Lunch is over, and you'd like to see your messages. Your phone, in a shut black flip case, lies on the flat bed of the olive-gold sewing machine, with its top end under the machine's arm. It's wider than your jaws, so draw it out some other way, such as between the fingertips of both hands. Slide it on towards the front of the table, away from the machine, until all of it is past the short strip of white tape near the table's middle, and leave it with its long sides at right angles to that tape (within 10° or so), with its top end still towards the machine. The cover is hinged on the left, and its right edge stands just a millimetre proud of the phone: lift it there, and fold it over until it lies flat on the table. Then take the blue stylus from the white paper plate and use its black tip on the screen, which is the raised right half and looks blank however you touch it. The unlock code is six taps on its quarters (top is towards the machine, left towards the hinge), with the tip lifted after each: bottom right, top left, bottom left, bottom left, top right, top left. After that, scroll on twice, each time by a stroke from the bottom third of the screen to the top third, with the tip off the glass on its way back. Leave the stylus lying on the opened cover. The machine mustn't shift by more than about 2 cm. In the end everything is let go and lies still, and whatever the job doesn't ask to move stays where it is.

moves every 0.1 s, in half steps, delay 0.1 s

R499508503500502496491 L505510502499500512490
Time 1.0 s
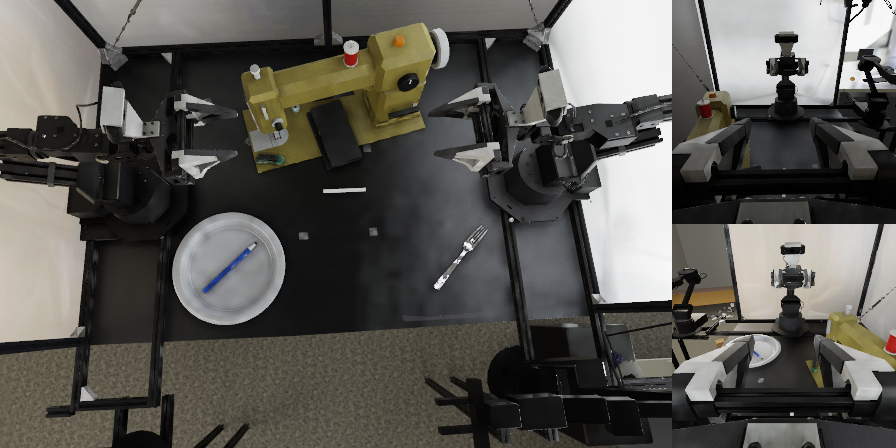C576 R538644325401493491491497600065 L461644326600492504504498400065

R497518508501504488491 L509520504498498521490
R495538516502506477476 L522544509503498546472
R491552522501508468480 L534562514509498565477
R487572536500514455469 L546592519529506591466
R482586543495518446478 L553612525543514606476
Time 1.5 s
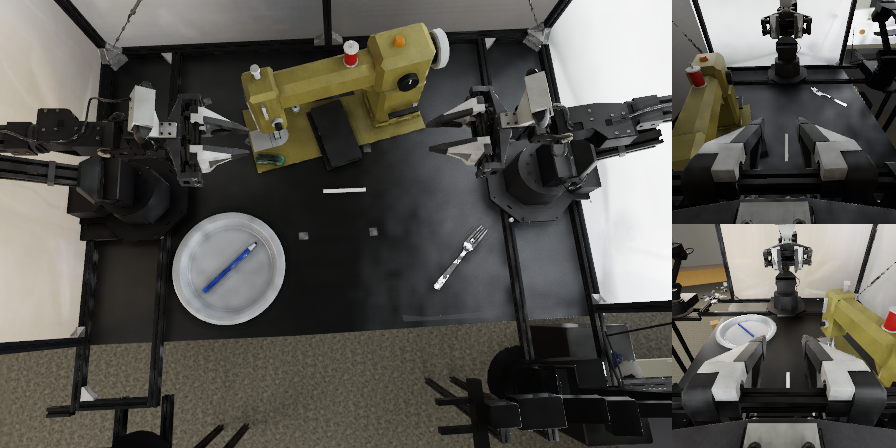C576 R538653327401510495495498600034 L465656326596526504503503400029

R479602547494522440477 L558622526556530609477
R477602548495522442487 L559622528565544604488
R483566533501518462495 L540570517541532562500
R481558528507516470496 L542572517540542547500
R483538520511510481500 L534538510528534524500
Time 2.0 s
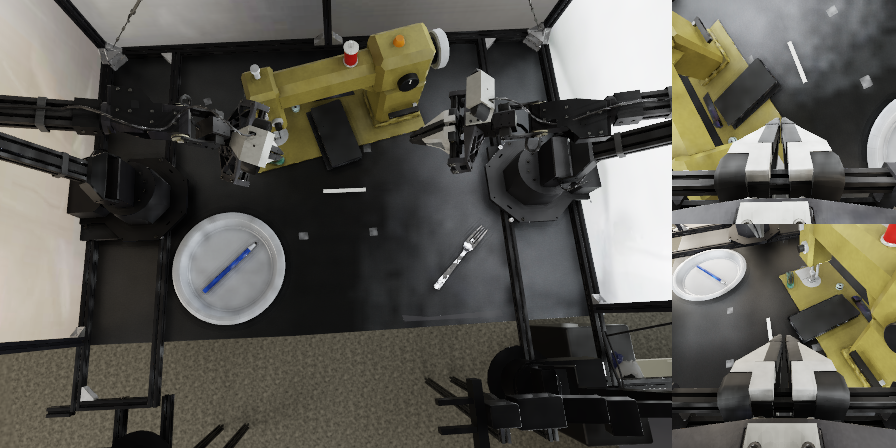C576 R535676337413548508511504599001 L475681332556582508466532412000

R477562525512512476500 L545562513536546531500
R468580530510514475500 L550576515543562536500
R461594533509514473500 L558588517550574540500
R461586529507510478500 L550572515541568533500
R462576526505508484500 L544556511533560526500
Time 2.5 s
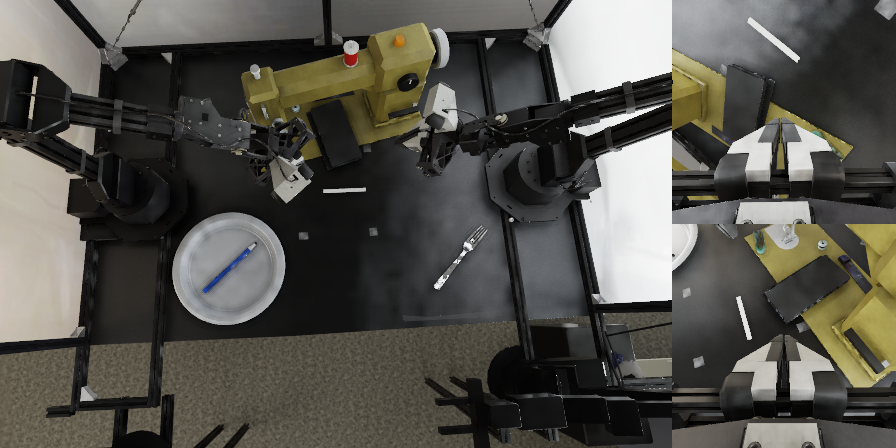C576 R531695344426564519526501597000 L484700336534593515423537449000

R464556523503506489500 L535528507521542514500
R467542519504502494500 L524512503514526506500
R476524515 L518496500506512499500
R483512511503500501500 L514488497503506496500
R488498506 L513482495502502495500
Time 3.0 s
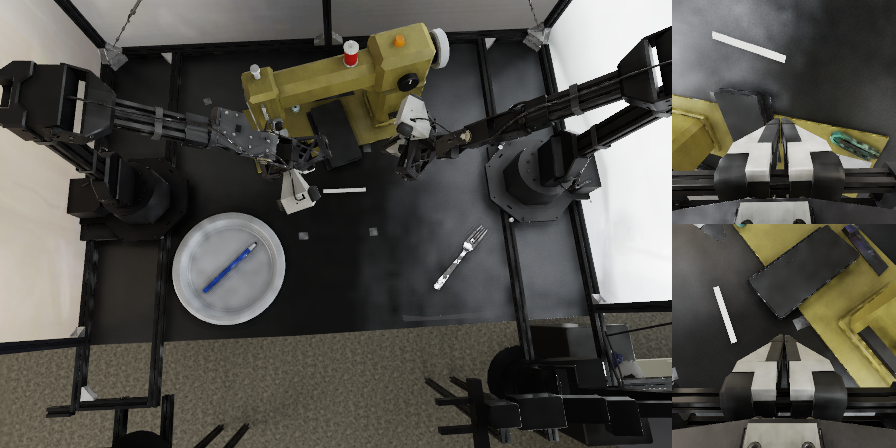C576 R526708347432571521530500595000 L489709337526594520408531475000

R489490505 L512482496
R490488507 L512480496
R490488507 L512480496501500493500
R492486506 L507486496
R492486506 L506486499
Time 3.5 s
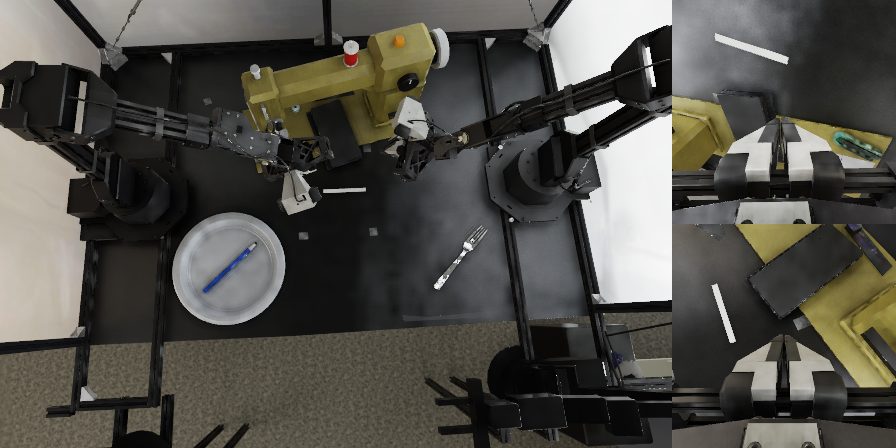C576 R525709347433571521529499596000 L490709337527594520408532476000

R494488505 L504488500
R496490505 L503492501
R496492505 L502494499
R498496501
hold
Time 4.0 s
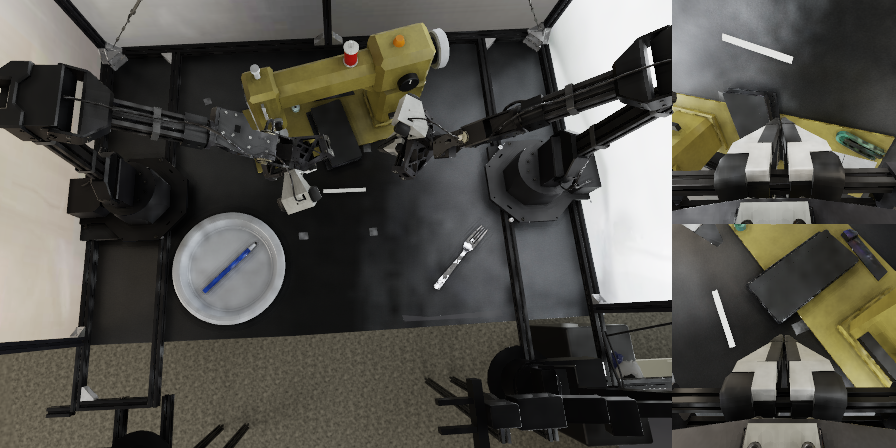C576 R524708347432570522530499595000 L490707337529594520409533476000

hold
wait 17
R497506504502504499500 L501506506
R494514510500508500500 L505514511
R484530517500512500500 L511530521
R474542524500516500500 L515550533
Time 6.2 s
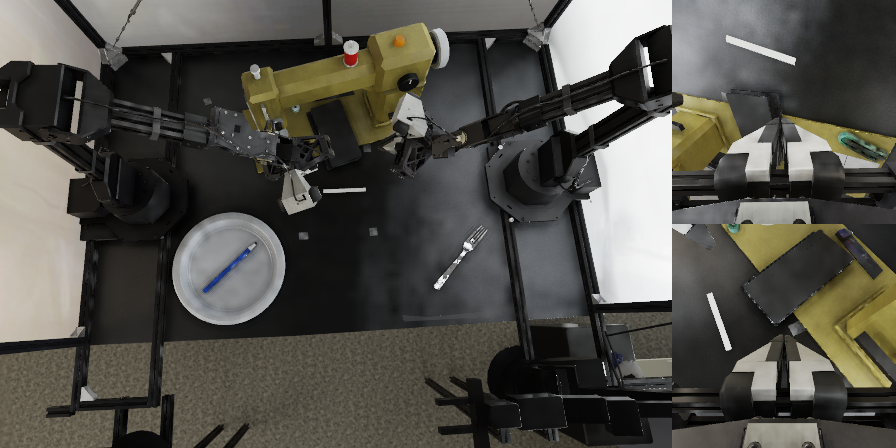C576 R524709349432569525534499594000 L491707336530593520409535476000

R471552526502518499500 L516558539
R471554522502516499500 L514562540
R474548515503510501500 L513556529
R477542507 L512550523
R481526503 L508538516
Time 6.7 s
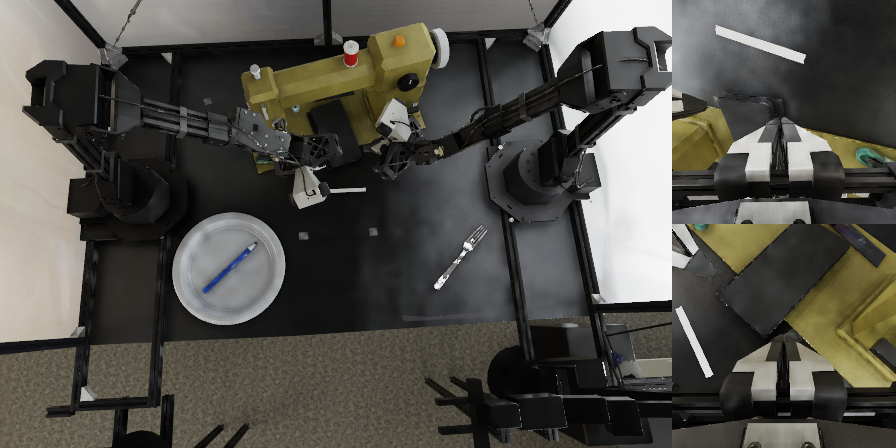C576 R519720354436570532544500590000 L495717342530593520409535476000

R487516500 L505528511
R493506499 L500520509
R495502498 L497514511
L494512510
L494512510
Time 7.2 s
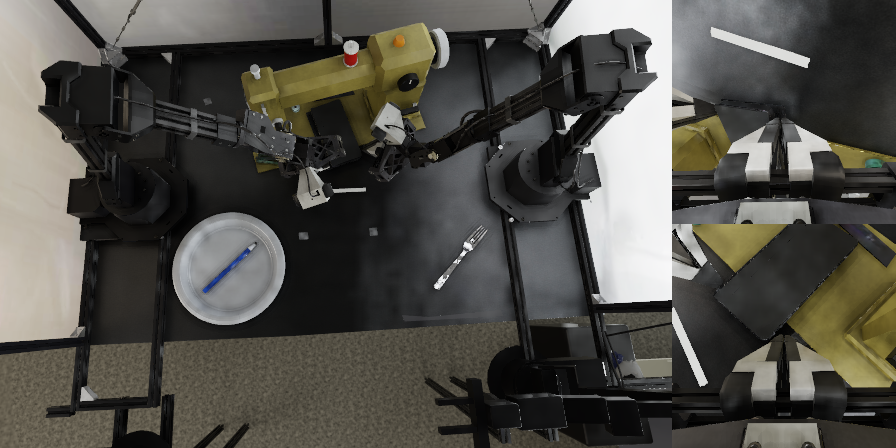C576 R517723354436569533544499590000 L497720343531593520409535477000

R496500497 L496510509
L496510509
L494510505
L495506503
L498504501
hold
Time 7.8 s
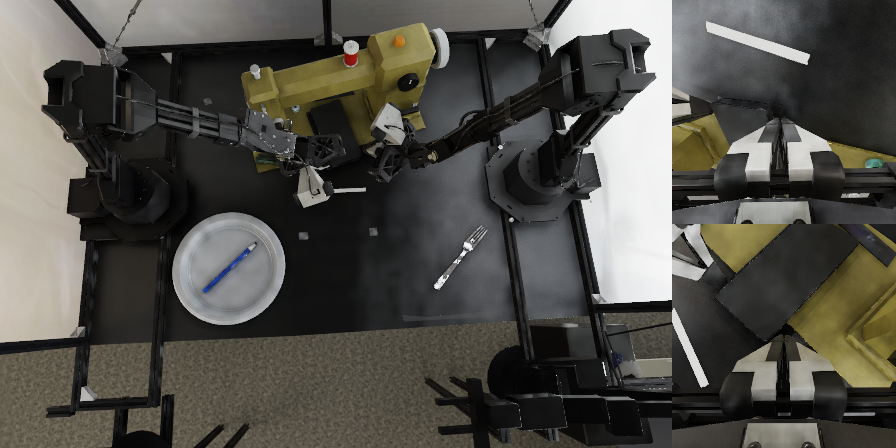C576 R517723354436569533544499590000 L497721344530593520409534476000

L496502502
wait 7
R495500498 L504500503
R488496495 L508500507
R487496493 L514496506
R487496493 L517492507
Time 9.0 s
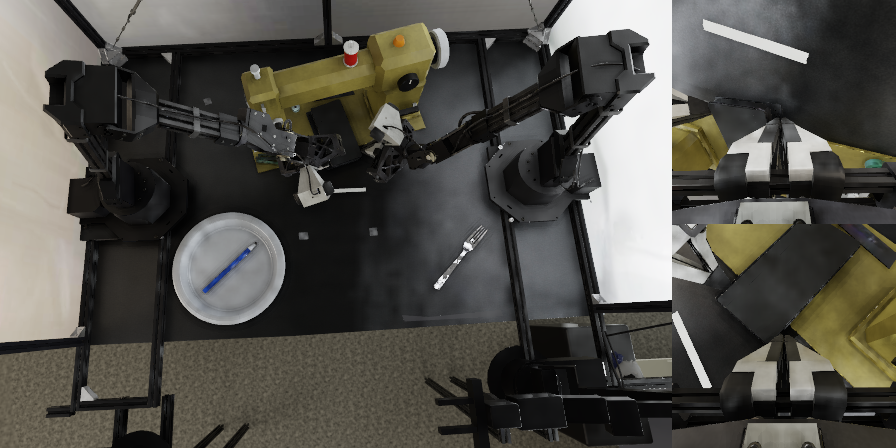C576 R516723353436569533545499589000 L496721345529594520409533476000

R491496496 L515492503
R493496495 L513494504
R494496496 L513494503
R494496496 L513494504
R495496496 L513494503
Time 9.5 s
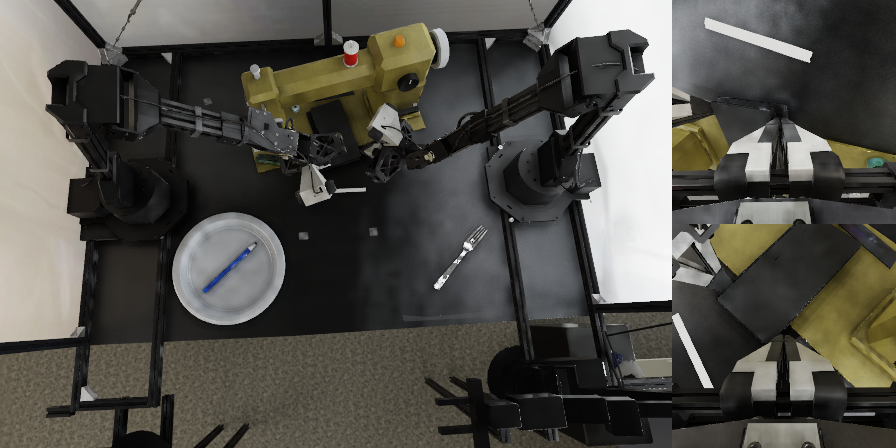C576 R515723353436569533546499589000 L497721345528594520409532475000

R493496495 L511496503
R493496495 L513496503
R493496495 L511496503
R495498496 L513494504
R494496496 L511496503
R494496496 L513494504
R493496495 L513496503
R493496495 L513492504
R495498496 L513494504
R495496491 L514494502
R496498488 L514494497
R501496479 L520492487
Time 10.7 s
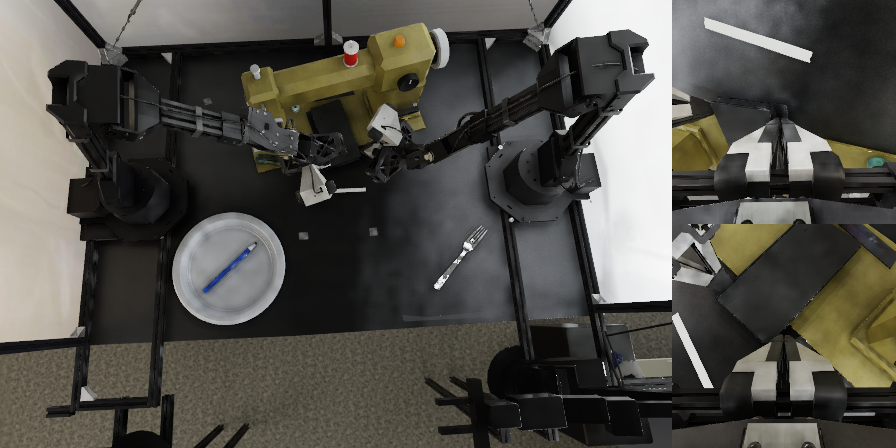C576 R515723353436570533546499589000 L497721345527594520409532475000

R503496471 L523490479
R506496454 L526488467
R510498441 L532486452500506496500
R512496427500496500500 L533484438500508496500
R509496417 L538482429501510493500
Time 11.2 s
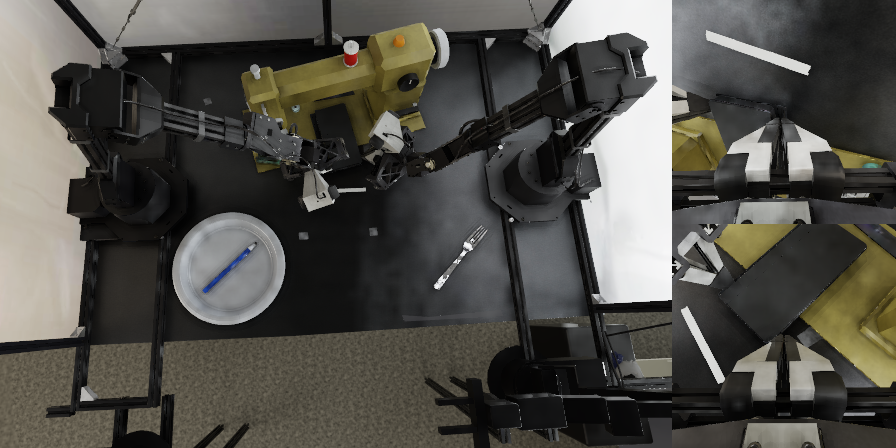C576 R516723348437570535547499588000 L497722341525595520408530474000

R509496408500498500500 L532484423501512493500
R509498403 L532484418501514493500
R501496401501502502500 L528482418501516493500
R495494403501504502500 L523482418501518493500
R492492405499506503500 L521484422501520493500
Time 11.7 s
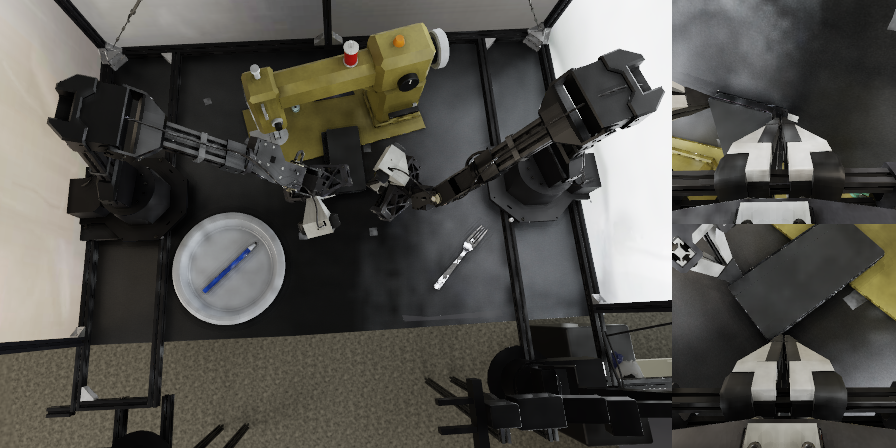C576 R519723329438570535549499587000 L500722325526595518406530481000

R489492409499508503500 L521482422500522491500
R487492410499508503500 L521482422498522492500
R486490411499508503500 L520482420498522492500
R487490412500506504500 L522482417500520491500
R491490417500506504500 L523482414498520492500
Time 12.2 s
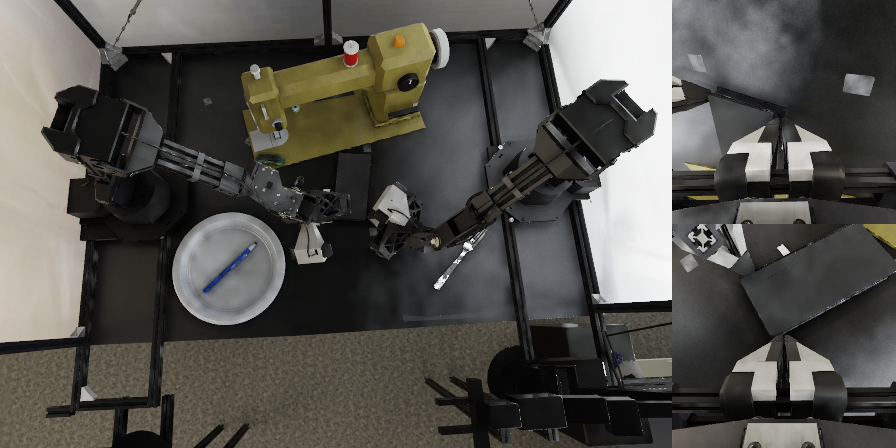C576 R519723309441570539554499584000 L500721310528595515405530494000

R494492422501506502500 L526482410498518492500
R496492426501506502500 L527484412498514492500
R496492435 L526486415499508494500
R495492442 L522486417499506494500
R493492452 L519488423499506494500
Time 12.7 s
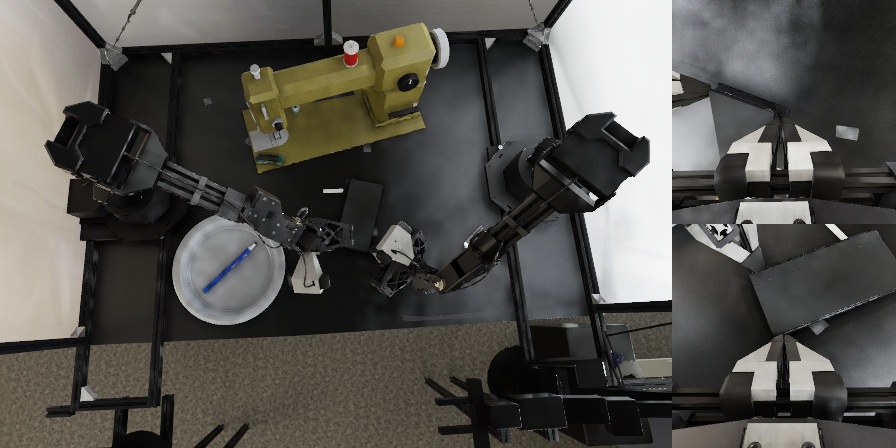C576 R520723290441570540556499583000 L502721294530595512405530502000

R493494461 L516488431499504494500
R493496472 L514492444499504494500
R492496480 L510492450499504494500
R491496491 L509492461497504495500
R491496496 L508490467498504496500
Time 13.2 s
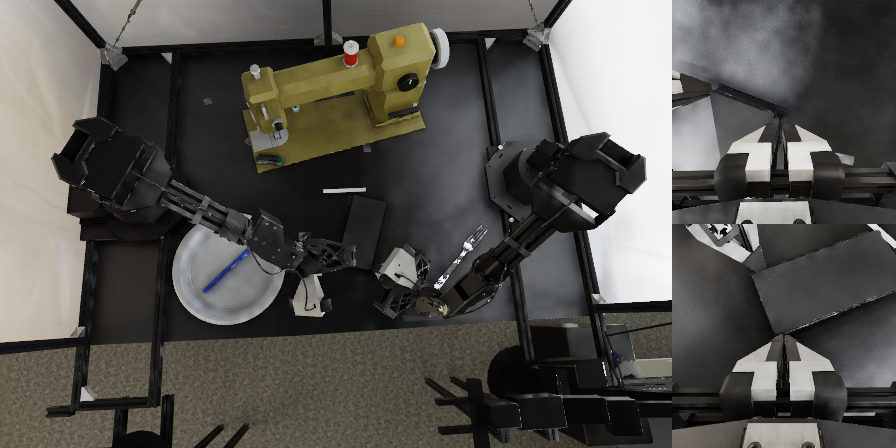C576 R521723280441570540556499583000 L503721284531594512405531502000

R490494503 L510490475
R490494507 L510490479
R491494509 L510488479497504495500
R489494510 L508490480497504495500
R491494509 L508490480497504495500
R489494510 L507492478497504495500
R489494510 L506492481
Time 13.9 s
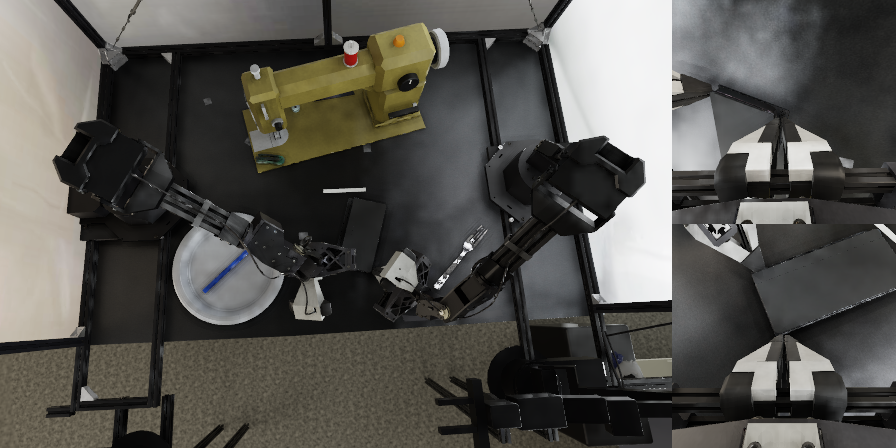C576 R521723278441570541556499583000 L503721283531594512405531502000

R489494510 L506490486
R490494512 L507490487
R490494512 L508492489
R490494512 L507492492
R490494512 L508492489
R490494512 L508492489
R490494512 L508492489
R490494512 L508492489
R490494512 L506492490
R491494514 L508492489
R490494512 L509492491
R490494512 L508492489
R503496501 L498494496
R517500489 L491494505
R525498501 L484490513
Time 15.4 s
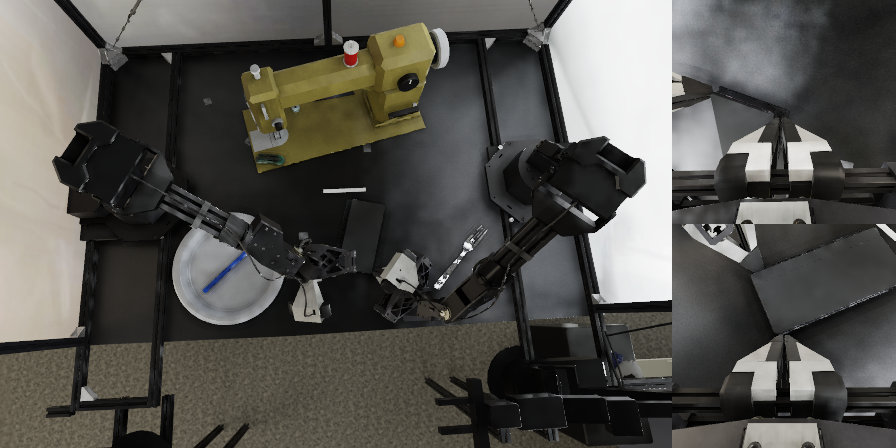C576 R522723278441570541556499583000 L503721282533594511405532503000

R530498514 L477488521
R538496535 L474486538
R541494549 L472488555
R539494559 L474490567
R539500568 L479494578
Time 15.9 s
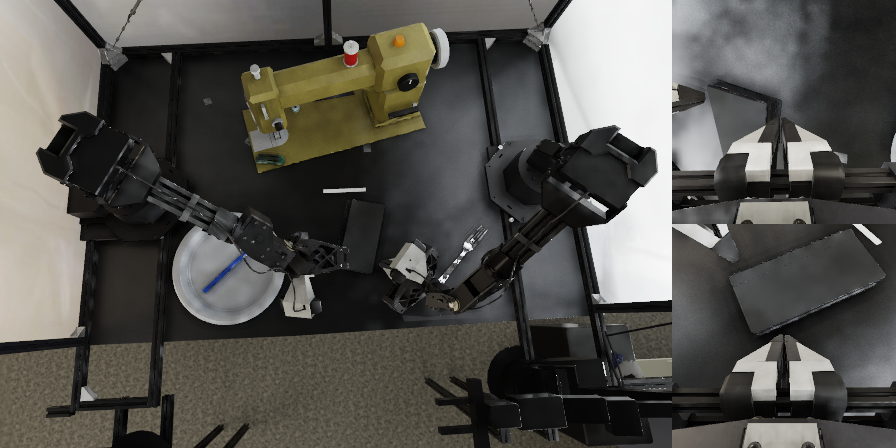C576 R526722284441569541556499583000 L500719284535593509406535505000

R533500573 L481496582502496504500
R531502574 L482498579502496504500
R528504571 L483502576502496504500
R524506569 L484504574502496504500
R516508562 L487508567502494504500
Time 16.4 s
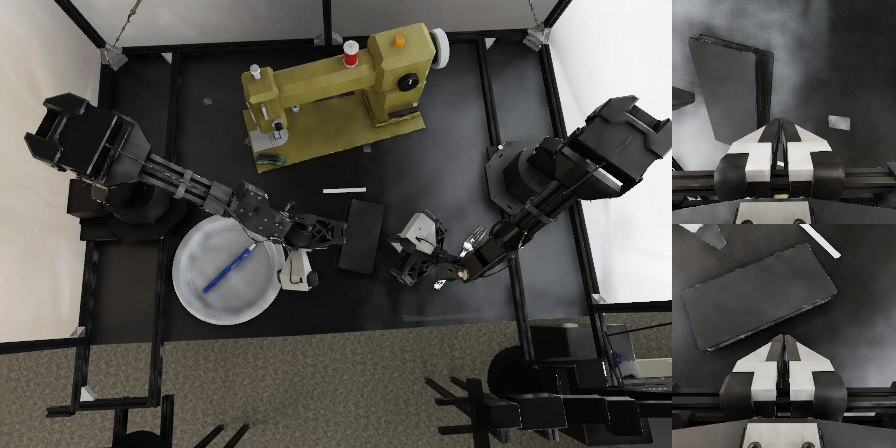C576 R531722298440569541556500583000 L499718297535593510406535506000

R512510554 L487512563500494504500
R504512543 L489514553
R496512531 L489516548
R490510521 L491518539502496504500
R488510515 L491520531502496504500
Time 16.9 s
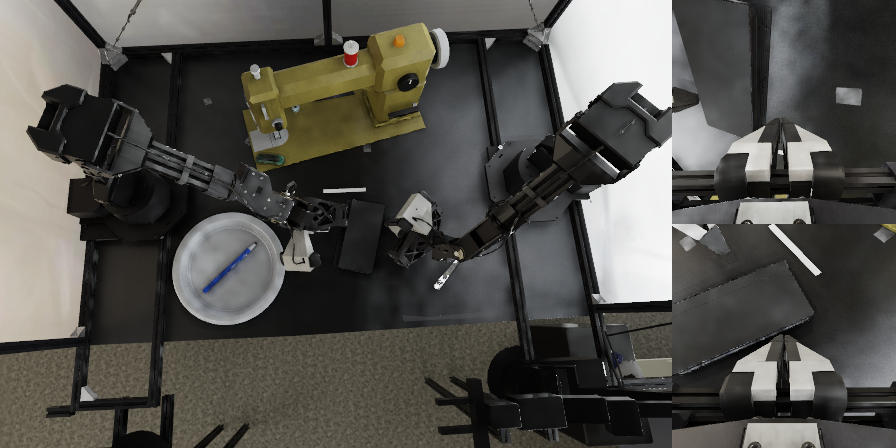C576 R529722307440569540556500583000 L500719306536593510407536505000

R481510512 L487524522501496506500
R476510510 L486524521502496508500
R474508511 L485520519502496508500
R475508508 L485518519501496506500
R480510508 L485514519501496506500
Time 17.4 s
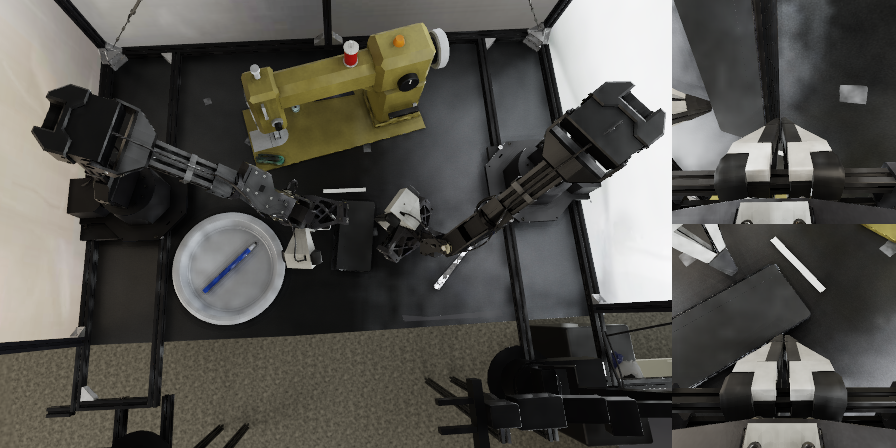C576 R523723310440569541556500583000 L501720307536593510407536505000

R483508506 L486512521501496506500
R488508504 L486514521501496506500
R495508503 L485514514501496506500
R501508502 L489510510
R501506502 L494506510
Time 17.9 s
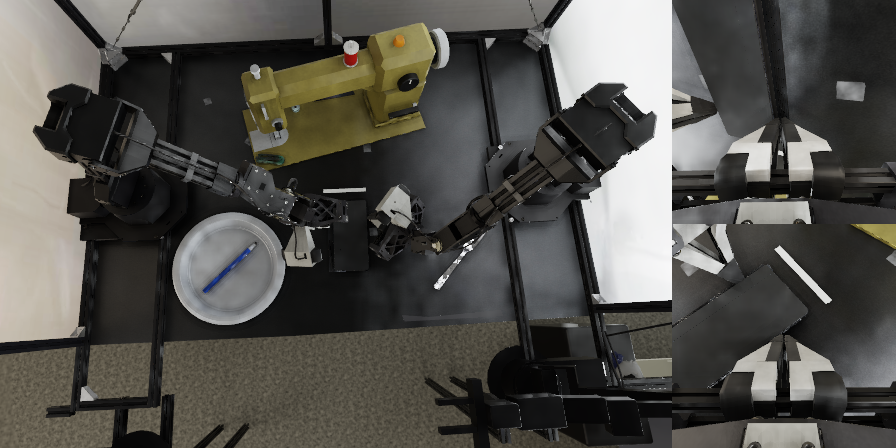C576 R519723311440569541557500583000 L500721308534593510406534504000

R504506500 L495504503
R505508502
R506508499
R504506500
R504504500
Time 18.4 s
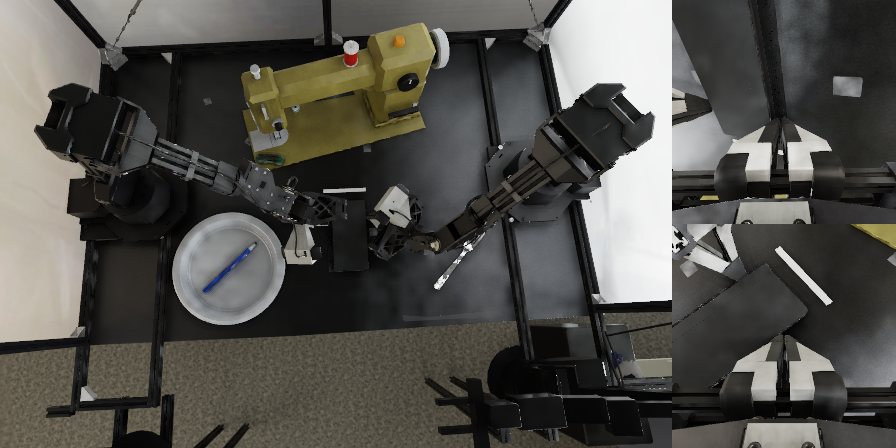C576 R519723311441569541556500583000 L499722309533594511406533503000

R504502500
R504504498
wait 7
R497500504 L503500496
R493502508 L503502492
R488500508 L510498493
R488496506 L512496494
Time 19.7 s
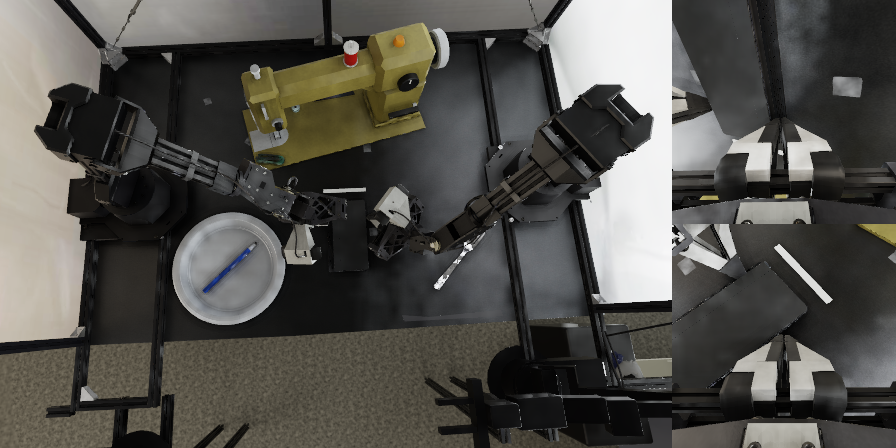C576 R519724311441570541556499583000 L499722309533594511406533503000

R488496504 L513494495
R492496502 L511494495
R493498504 L511496495
R492496502 L511496495
R492496502 L509496495
R490494503 L511494495
R492494502 L510496497
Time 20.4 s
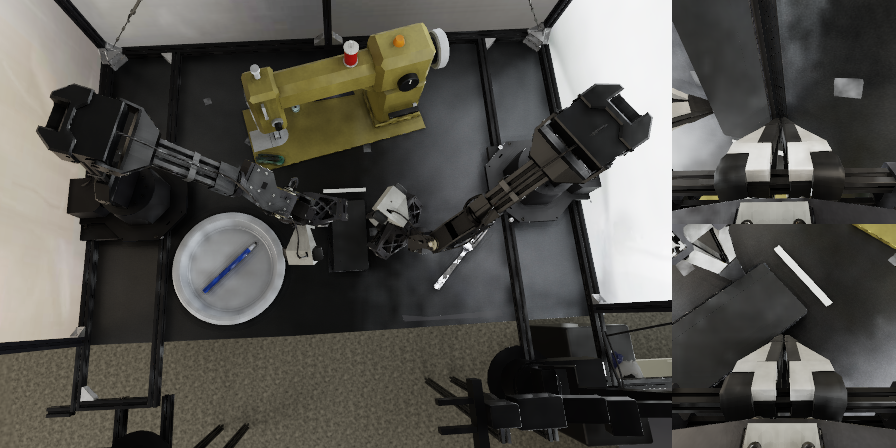C576 R519724311441570541556498583000 L499722309532594511405532502000

R492496502 L511494495
R494496501 L509496495
R492496502 L509496495
R494496501 L507496496
R492496502 L508498494
R492496502 L509496495
R494496501 L507498496
R495496503 L508498494
R493496504 L509494495
R494496501 L509494495
R492496502 L508496494
R492486502 L509498495
R491476500 L507500496
R489464501 L507498496
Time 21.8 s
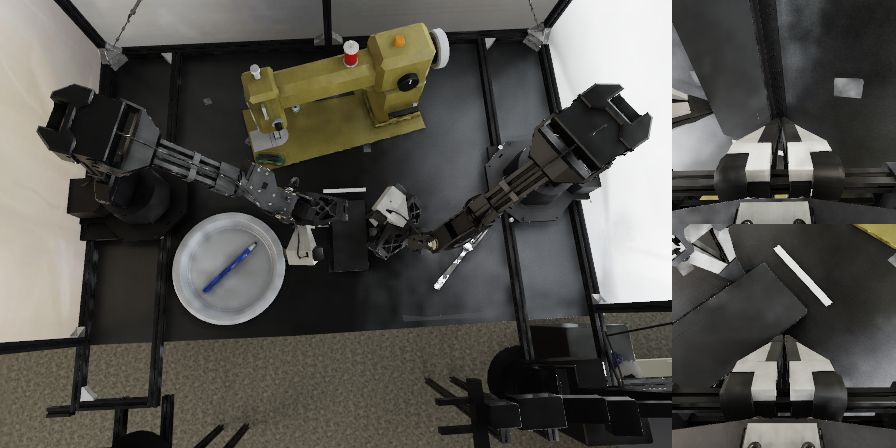C576 R519724311442570541556498583000 L499722309532594511405532503000

R489456501 L506502495
R488456504498502505500 L503502496
R489458501 L502502495
R487458502 L502498495
R485462501 L498496496
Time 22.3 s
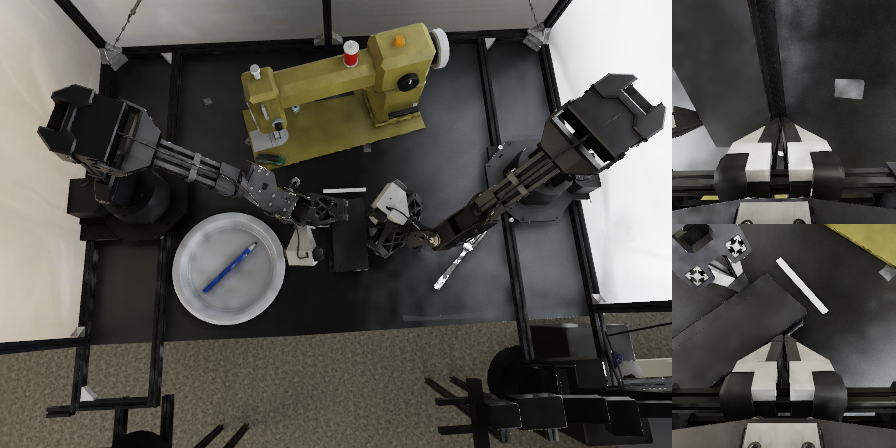C576 R518718311442570541556497583000 L499722309532594511405532503000

R486470503 L494492496
R488478504 L488488495499502498500
R507490501498490505500 L482480491500504496500
R525500501500478504500 L475476490500504496500
R535514493503468505500 L465474489496498497500
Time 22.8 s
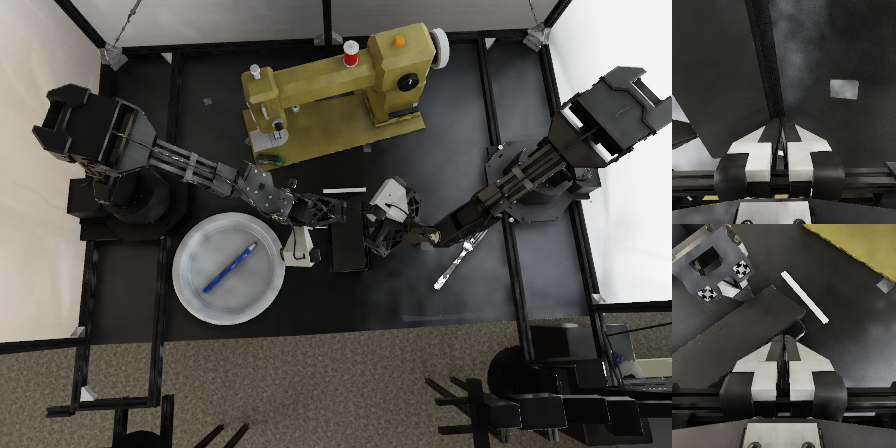C576 R517714311439569539553499585000 L498721308534594511406533505000

R535520484505466509500 L461474489495490498500
R527526470505464509500 L452474486488474499500
R521526458506462508500 L447474484486462498500
R513524455506460508500 L439474482480448497514
R511522456506462508500 L434474477477440498505
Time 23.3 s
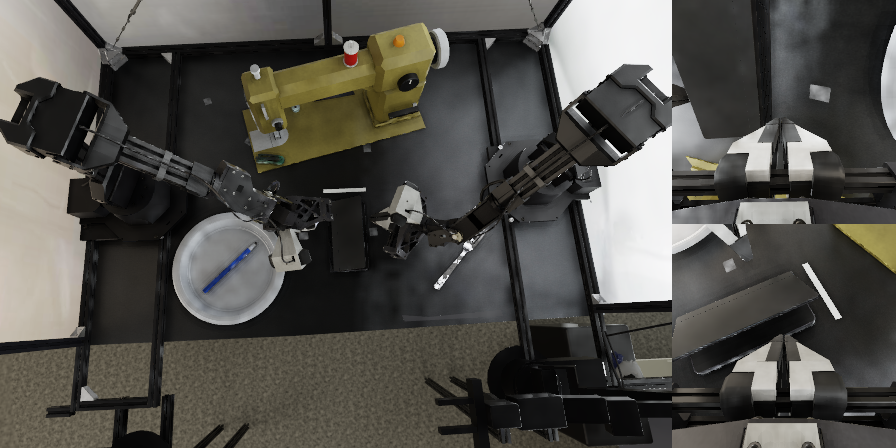C576 R519717306426562524532501595000 L490715305535593509408536485002

R508516467505464504500 L430474477474428498500
R508512476504466500500 L426474477471420497500
R510510488503480496500 L426474475470416495508
R510508502503492496500 L425476473471412497509
R512506505 L425478473471408497511
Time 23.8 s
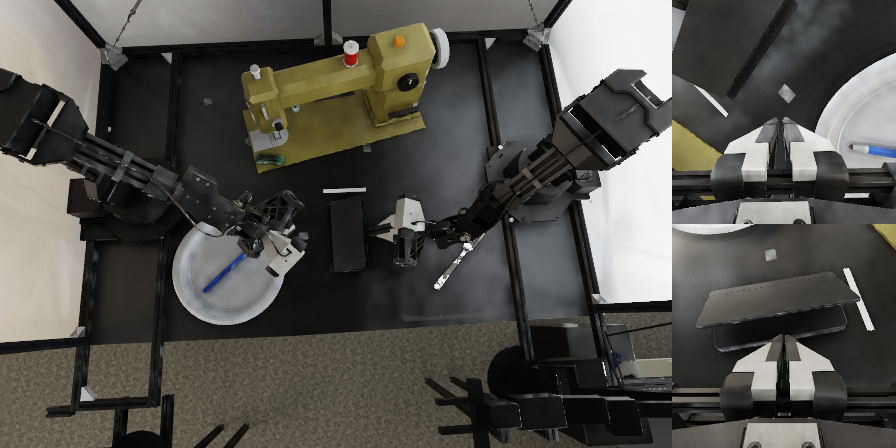C576 R518718299420559508510499600000 L476709299534594509438529427006

R511506503 L423480477473408496507
R510504506 L426484477474408493510
R510504506 L428486478477410494507
R508502503 L435490482479414495509
R505502502 L437494483481418494506
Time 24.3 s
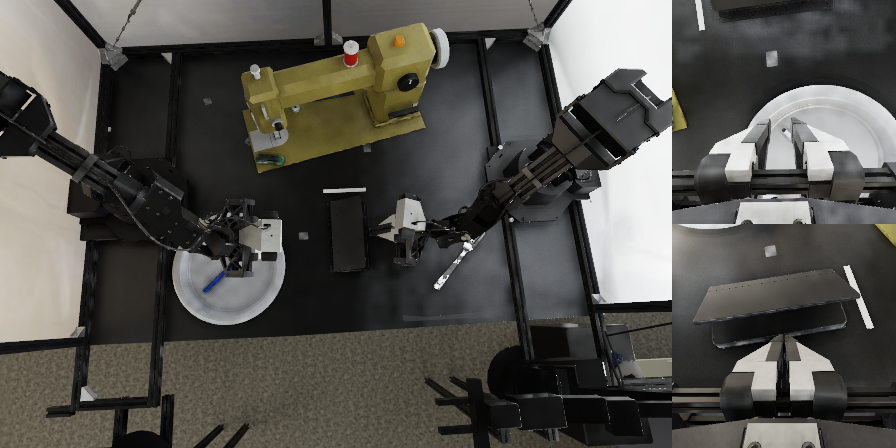C576 R519719299420560508509499600000 L461704292532594512508509401022

L443498489487426496508
L447500489488432495505
L456504493494442496506
L460510496497452499500
L470514502501466502500
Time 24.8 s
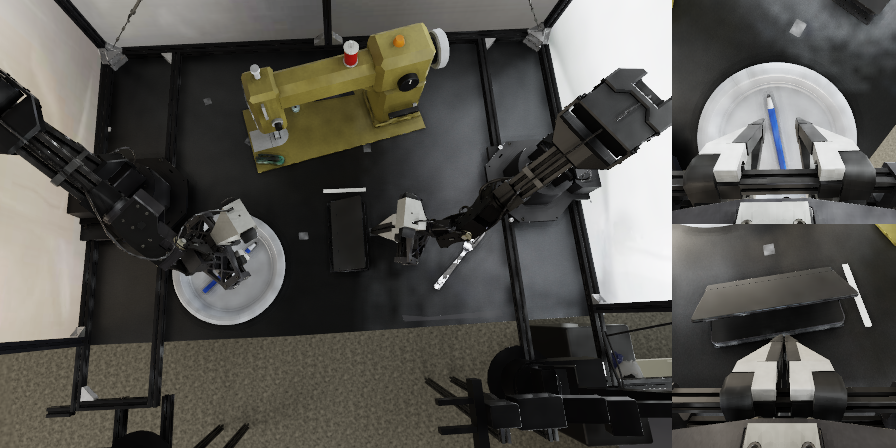C576 R519719300421560508510499600000 L450703286530594517560495420033

L479518504505476504500
L488520508506486504500
L493518508506494504500
L496510509
L496510509
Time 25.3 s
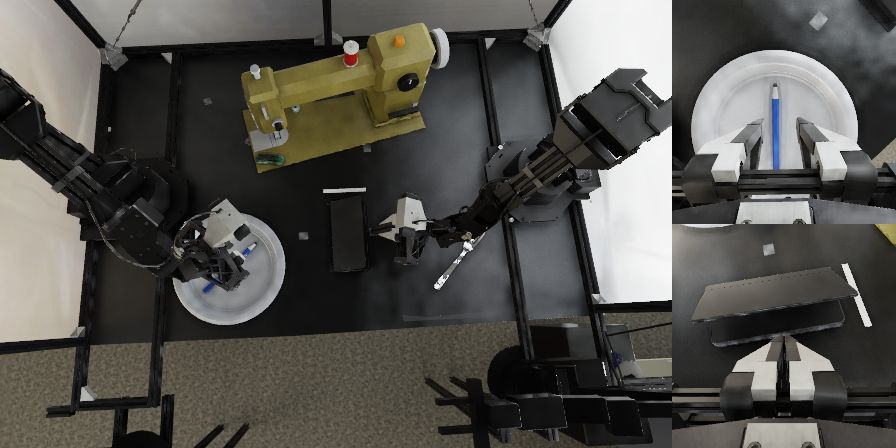C576 R519719300421560508510499600000 L447705285527594521571495430034

L496508509
L496508509
L496508509
L496508509
L497506508
L496504506
L496504505
L497502504
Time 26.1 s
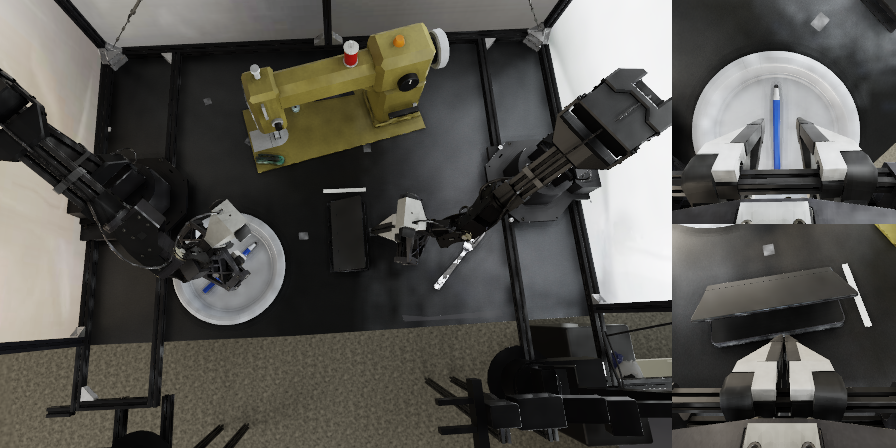C576 R519719300421560508510499600000 L447705285526594522571496430034

L497502504
hold
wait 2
R489498497 L499510503
R478496493500502500500 L499520507
R467490492 L500540509
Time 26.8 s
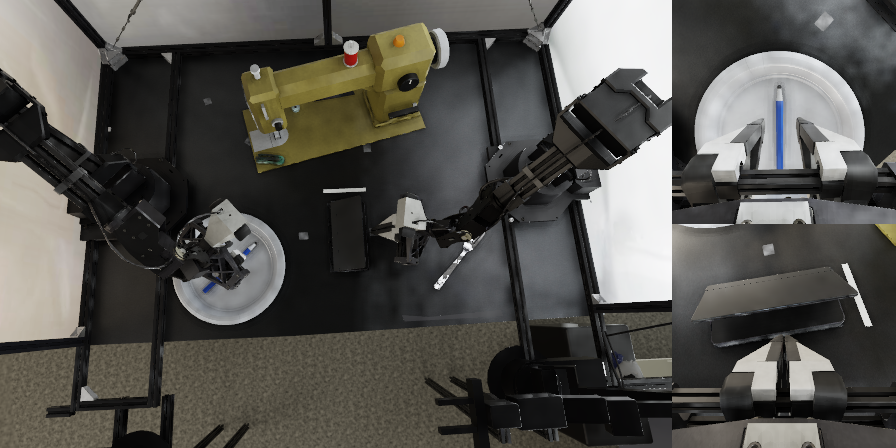C576 R519719299421560509510499599000 L446706286526594523571497430034

R461490495 L500556509
R464480500 L499564507
R469468505 L501564506
R462456501499502498500 L503554505
R456448498496502497500 L503546505
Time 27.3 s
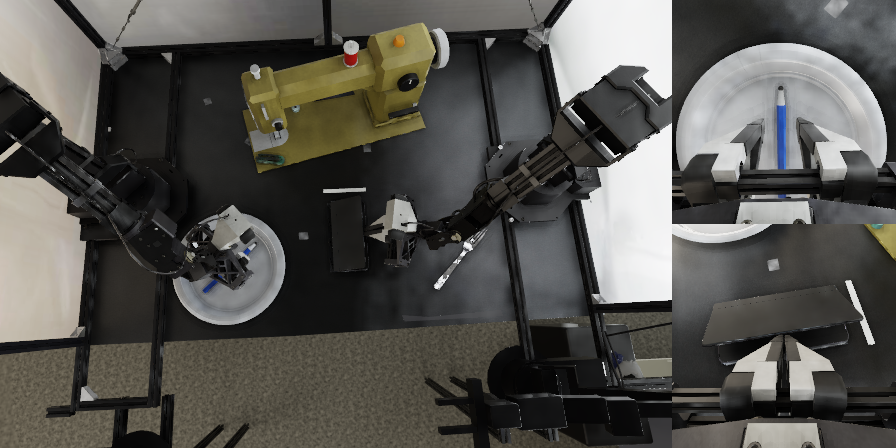C576 R513715298421561509510497599000 L446718287526594522571497429034

R445450499 L503530505
R436452499495502498500 L503520505
R429460498495502498500 L501510506
R423466499495504498500 L499508507
R422484497 L500506504
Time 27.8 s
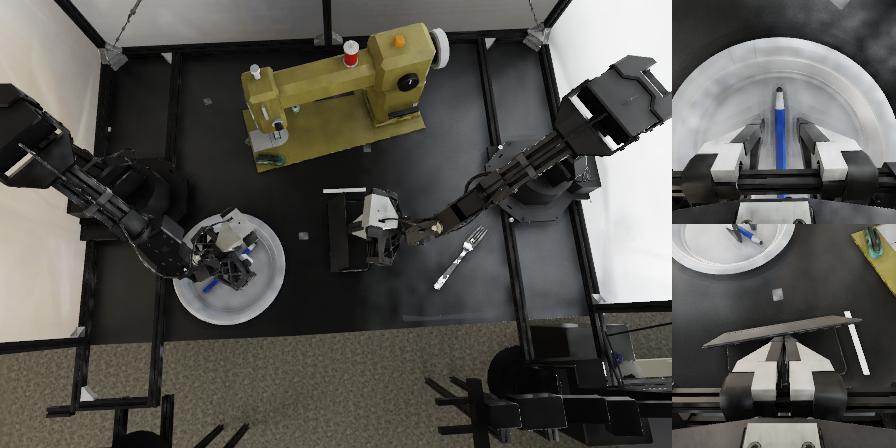C576 R503707298423564509510497599000 L446723287527594522570497429035

R419496496496502497500 L500506504
R423510499 L500506504
R422516497496502497500 L500506504
R429528498496500497500 L500506504
R436534499496500497500 L500506504
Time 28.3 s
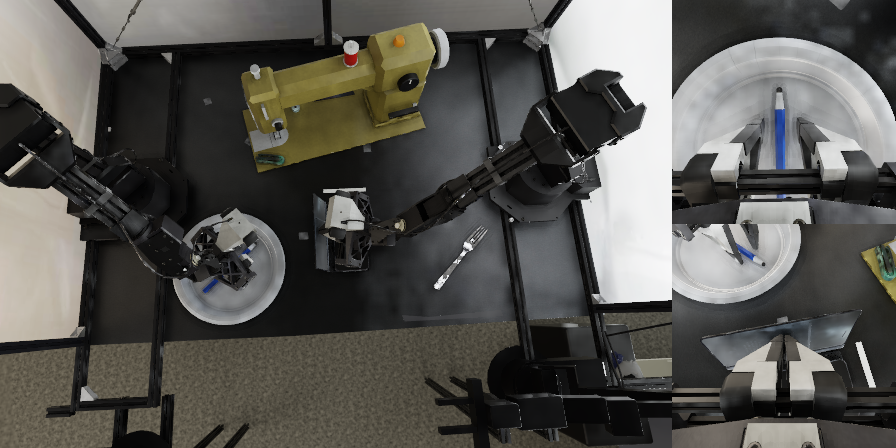C576 R488709297426566510511497599000 L446723287527594522570497429035

R446538501496500497500 L498508505
R453538500 L500506504
R463534499497498499500 L500506504
R469530500497500499500 L500506504
R476524501 L500506504
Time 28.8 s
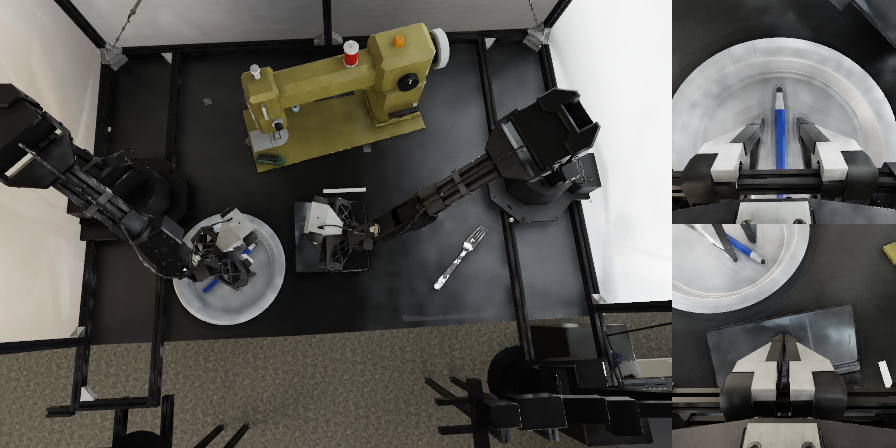C576 R480719297428569509511498599000 L446723287527594522570497429035

R480520501 L499506507
R482508500498498501500 L500506504
R485502501 L498508505
R486498503 L498508505
R488498504 L500506504
